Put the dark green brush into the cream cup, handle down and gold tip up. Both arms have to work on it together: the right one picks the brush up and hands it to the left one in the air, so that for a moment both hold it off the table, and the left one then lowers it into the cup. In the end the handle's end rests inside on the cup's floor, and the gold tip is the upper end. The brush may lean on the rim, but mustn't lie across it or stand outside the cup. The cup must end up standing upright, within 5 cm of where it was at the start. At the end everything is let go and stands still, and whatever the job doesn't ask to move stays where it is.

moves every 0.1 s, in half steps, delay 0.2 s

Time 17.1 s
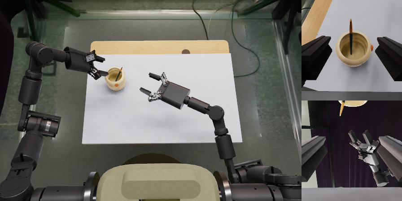C572 R496771363414517548452500412069e593777259 L451776382562577516526500403061e386740305

done
